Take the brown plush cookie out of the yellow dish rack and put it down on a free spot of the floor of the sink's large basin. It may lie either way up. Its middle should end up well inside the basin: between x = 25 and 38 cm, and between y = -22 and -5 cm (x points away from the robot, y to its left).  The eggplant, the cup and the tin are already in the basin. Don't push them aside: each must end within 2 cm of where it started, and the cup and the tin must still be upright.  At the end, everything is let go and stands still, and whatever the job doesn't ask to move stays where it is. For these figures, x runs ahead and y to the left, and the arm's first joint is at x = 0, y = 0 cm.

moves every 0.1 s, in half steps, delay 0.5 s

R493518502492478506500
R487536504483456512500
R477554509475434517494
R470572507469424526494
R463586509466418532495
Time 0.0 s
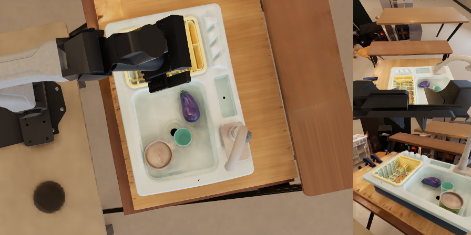C585 R505815305573567512517500401074

R459590510465414533500
R456584508466412532494
R455576506468412530500
R456572505466412529500
R456568505468412527500
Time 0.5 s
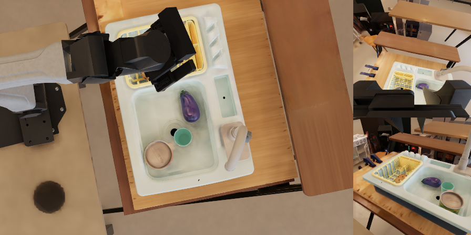C585 R504820306564573525547489413067

R459566505469412526500
R458566506468412527500
R460566506469412529500
R463566503468412527500
R470558496471422524500
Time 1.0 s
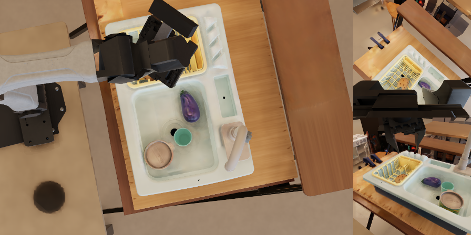C585 R499834306535588533585486449061

R476548493472432520500
R481530490480454514500
R489516492487470507500
R491506492492484506500
R491506494494490506500
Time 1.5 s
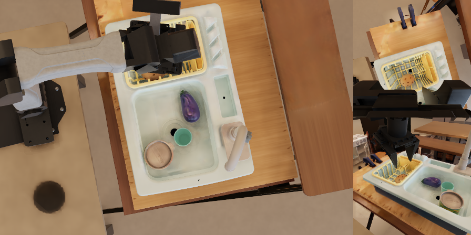C585 R494846308505596528600495499061

R491506494494494506500
R490506496494494506500
R490506496494496506500
R493506499
R496502499
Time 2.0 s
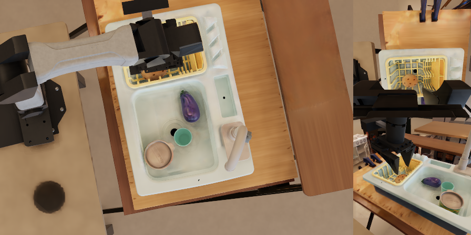C585 R493848308497598522599499517061

hold
hold
hold
hold
R503522503501500499505
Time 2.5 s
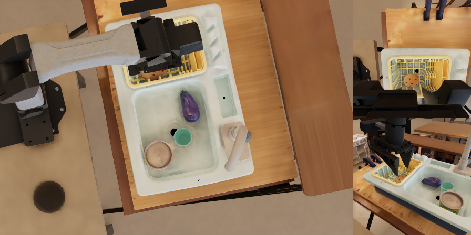C585 R492849307494598519598502520061

R504544507501502499505
R503562506
R502570507
R504558504
R509544506
R509528503
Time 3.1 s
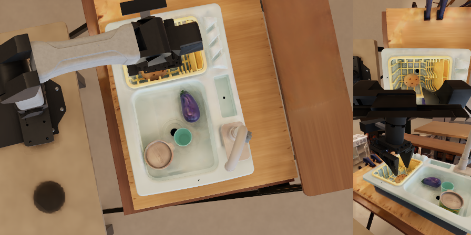C585 R492850307495598519598501520066

R506522503
R501518501
R497516500
R496516499500502503495
R493516499500502503495
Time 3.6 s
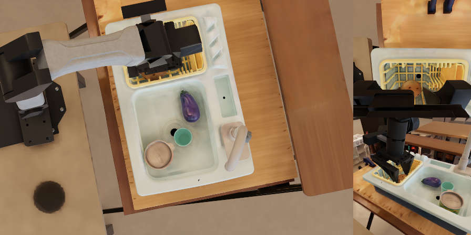C585 R492859308494598519598502521066

R493512499500502503490
R496506499501502501490
R500500500500502500490
R501498501501502499490
R500488500500502500490
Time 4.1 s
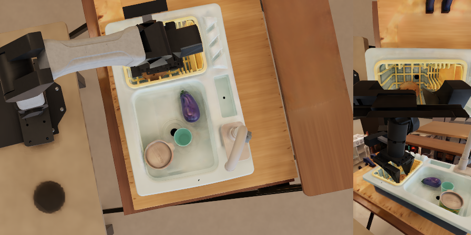C585 R493861308495598519598501521058

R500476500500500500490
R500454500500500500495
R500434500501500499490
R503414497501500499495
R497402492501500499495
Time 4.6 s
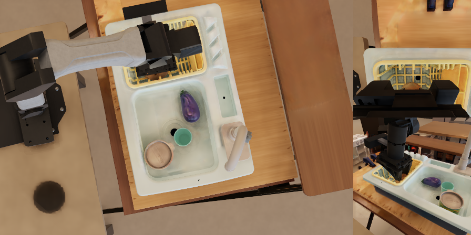C585 R492862308495598519598502520036

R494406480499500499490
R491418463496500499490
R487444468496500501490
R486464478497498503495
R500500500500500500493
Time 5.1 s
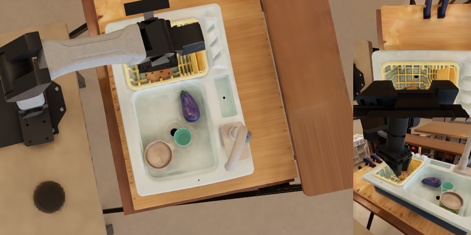C585 R494853310494597522598501520021

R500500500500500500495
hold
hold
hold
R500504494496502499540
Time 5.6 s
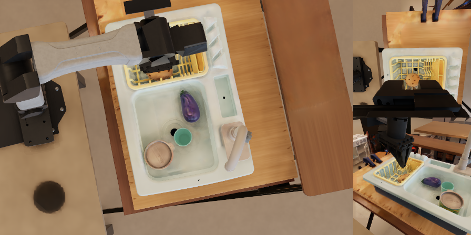C585 R493845307494598520598503518000

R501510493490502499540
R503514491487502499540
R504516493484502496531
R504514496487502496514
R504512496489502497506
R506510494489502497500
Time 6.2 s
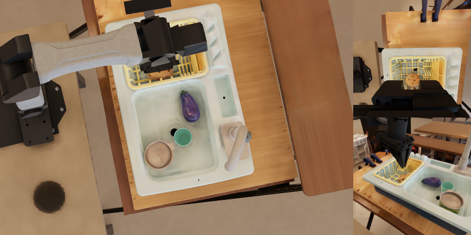C585 R494846307494598520598502517030

R506508497491502497500
R503506497493500499500
R501504499
hold
hold
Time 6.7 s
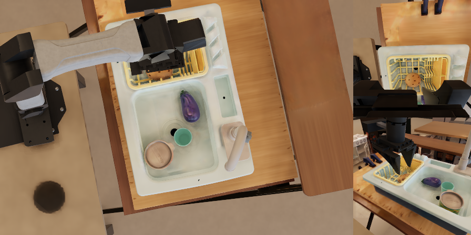C585 R494848306496599513599502516061

hold
hold
hold
hold
hold
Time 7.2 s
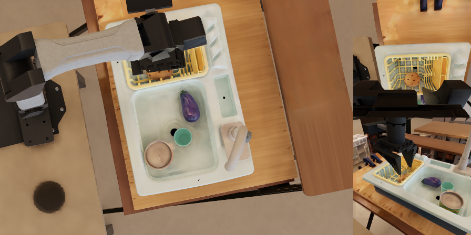C585 R494849305497599511599502516061

hold
R500516503
R500534506
R500544506
R504542504
R510532504
R513524504
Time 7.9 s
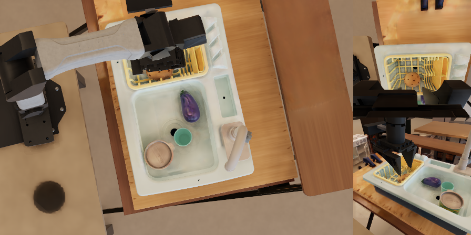C585 R494849305497599510599502516061

R513518504
R510516504
R509512503
R506512503
R504512501
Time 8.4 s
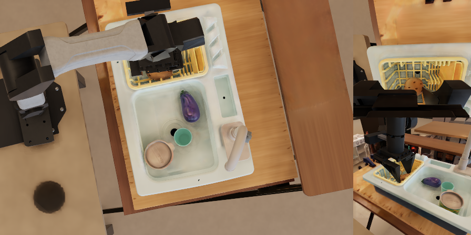C585 R493857306494599509599504516061

R504510501
R504508501
R504504501
hold
R501502501500500500493
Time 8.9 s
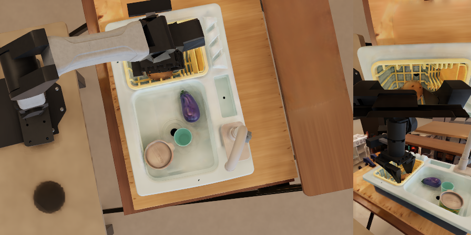C585 R494861306496599510599502516061

R501500501500500500493
R500500500500500500487
R501498499500500500487
R501498499500500500487
R501498499500500500487
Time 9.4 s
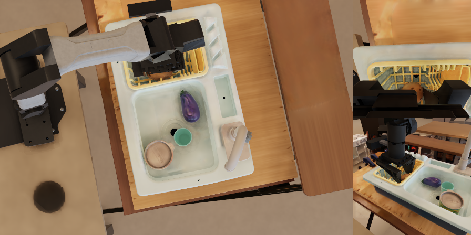C585 R494862306496599510599502516056

R501498499500500500493
R501498499500500500487
R501498499500500500493
R501498499500500500493
R500488503500500500493
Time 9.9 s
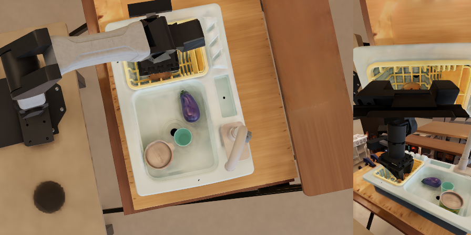C585 R494862306496599510599502516034

R500478506
R500456508
R500440511
R497420509
R492408500
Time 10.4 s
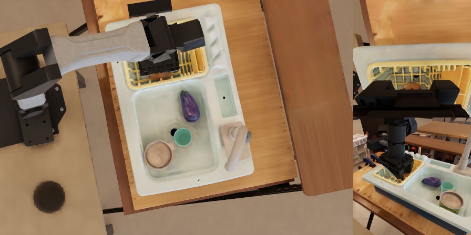C585 R494862306496599510599503516033

R487410487
R483418478
R480446478
R481466482
R486478489
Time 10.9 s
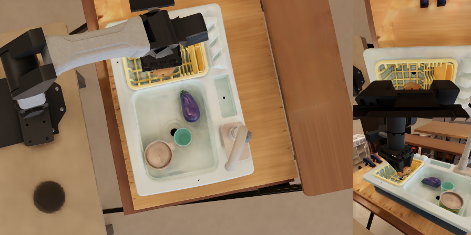C585 R496852308497599510599501516033

R491482494
R497482494
R500482497501498493490
R503486497503500494490
R503492500
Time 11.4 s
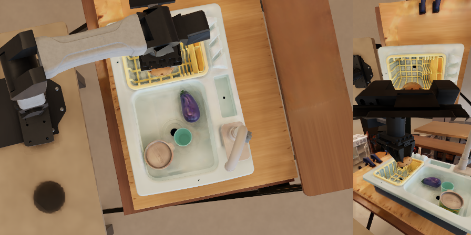C585 R495844306494599509599504515033

hold
R501504501
R501504501
R501504501
R501504501
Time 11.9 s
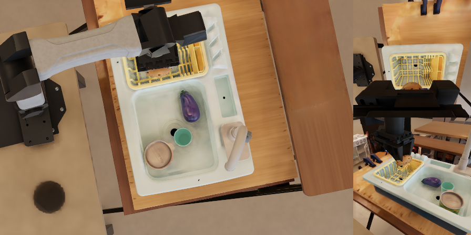C585 R494842305497599510599502516033

R500504500
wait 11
R500502480497500500490
R502502458496500501490
R505510432494500500490
R506514419493498499490
R506516425491494497490
R509520431491492494490
R513526432491492492490
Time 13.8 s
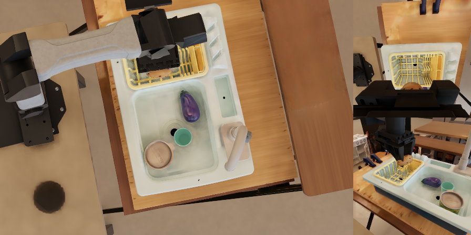C585 R494842303496599510599502515033

R513526440491492492490
R515536447490494490490
R519544454491492489490
R518552464493494490490
R518554470493496490490
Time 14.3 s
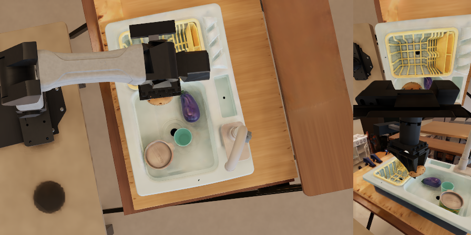C585 R494849288494600507599505513033

R522546483493496490490
R521544490496496493490
R518532493496496493490
R515524493497498494490
R511512494496498496531
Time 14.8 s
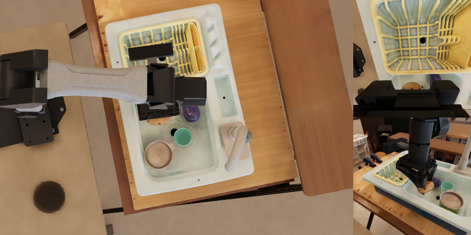C585 R494859279495600504599505514033

R510506496497500497531
R507502496497500500524
R503502497
R503488497
R503472497
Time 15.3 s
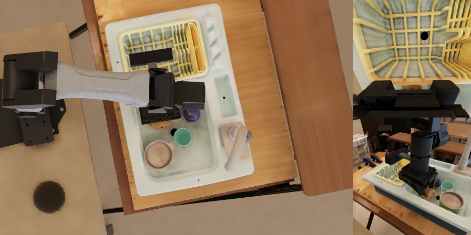C585 R496865279498600503599502516040

R503440497
R504414499
R500394497499500499505
R493384499499500499505
R484396499499500501509
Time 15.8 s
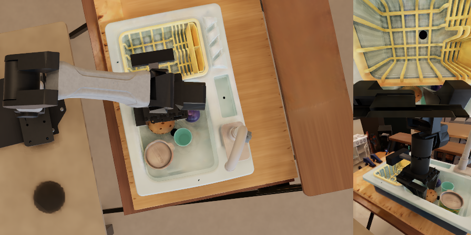C585 R496865278497600502599502516064

R479414499499500504506
R476448499497500506500
R479470499497500506500
R483480500
R490480499
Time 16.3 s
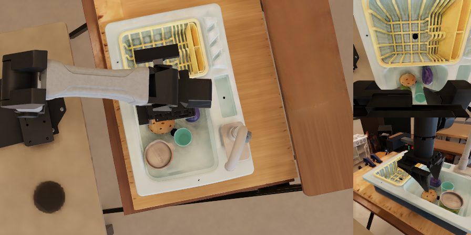C585 R499849278501600502599499516070

R496480499
R497480500
R500482500
R500486500
R500492500
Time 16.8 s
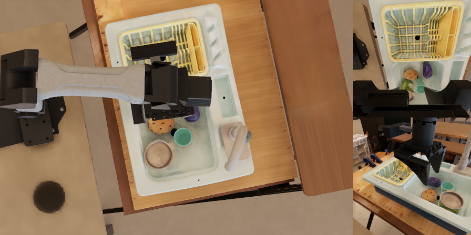C585 R497845278497600502599503516074

hold
hold
hold
hold
hold
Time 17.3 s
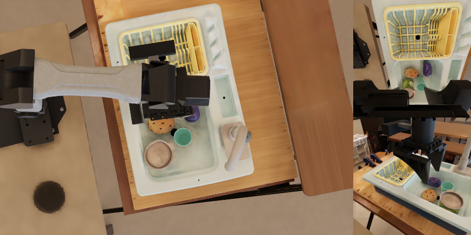C585 R497842278498600501599502516074

hold
hold
hold
hold
hold
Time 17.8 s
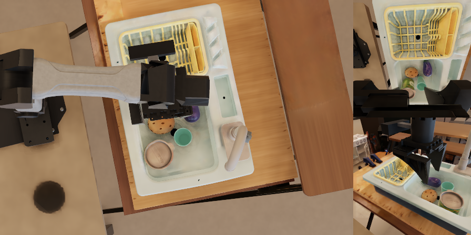C585 R496842278498600501599502516074

hold
hold
hold
hold
hold
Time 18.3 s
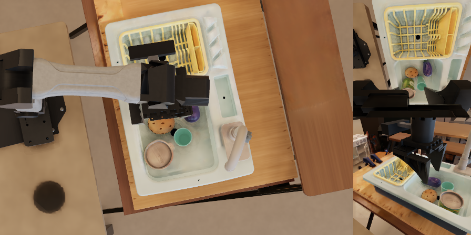C585 R496842278498600501599502516074

done
